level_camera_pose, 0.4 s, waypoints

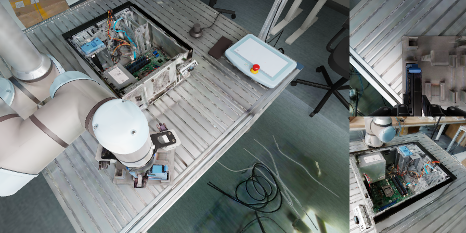R -80 562 120, 0 100 1, 4 -1 100, 24. Camera 728, 0 89 45, 100 0 0
R480641280500600501504499600024

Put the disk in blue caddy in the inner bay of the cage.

R480600282500600500504500600000
